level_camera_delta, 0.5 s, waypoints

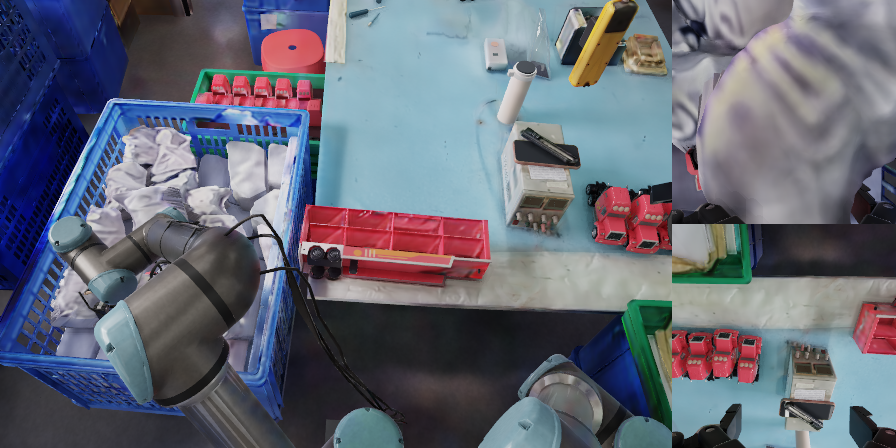R 586 684 514, 2 87 49, -100 0 4, 88. L -516 1119 527, 0 100 0, -10 0 -100, 88. Camera 1123, 0 83 56, 100 0 0

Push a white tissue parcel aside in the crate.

L601495489500500500500
